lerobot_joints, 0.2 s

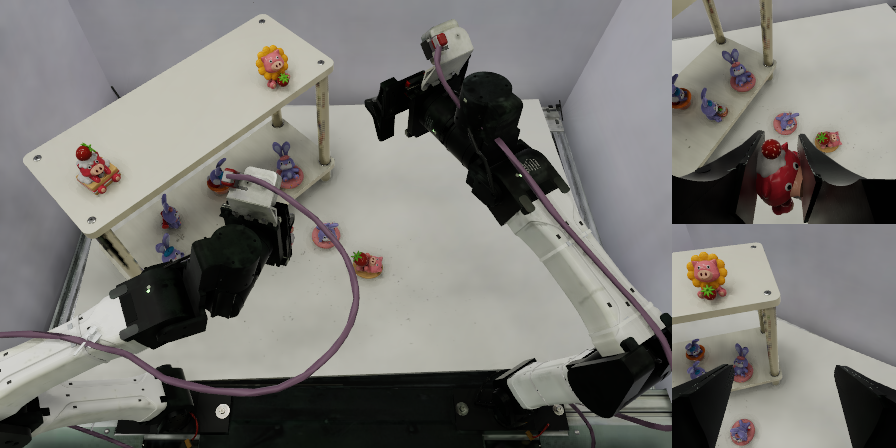R joints 30 80 90 -16 -1 0, 384 -84 418, 86 50 -9, 50 -87 1, 82. L joints -65 55 63 -26 -46 -16, 224 95 326, 93 -30 -22, -30 -95 4, 28. Camera -165 9 952, 51 0 -86, -1 -100 0
{"right_j1.pos": 30.1, "right_j2.pos": 80.2, "right_j3.pos": 90.3, "right_j4.pos": -15.6, "right_j5.pos": -0.6, "right_j6.pos": -0.2, "right_grip.pos": 99, "left_j1.pos": -65.3, "left_j2.pos": 55.4, "left_j3.pos": 63.4, "left_j4.pos": -25.8, "left_j5.pos": -45.8, "left_j6.pos": -16.0, "left_grip.pos": 34}

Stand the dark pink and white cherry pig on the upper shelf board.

{"right_j1.pos": 30.1, "right_j2.pos": 80.2, "right_j3.pos": 90.3, "right_j4.pos": -15.6, "right_j5.pos": -0.6, "right_j6.pos": -0.2, "right_grip.pos": 100, "left_j1.pos": -50.0, "left_j2.pos": 60.5, "left_j3.pos": 74.4, "left_j4.pos": -31.3, "left_j5.pos": -30.0, "left_j6.pos": -8.6, "left_grip.pos": 0}
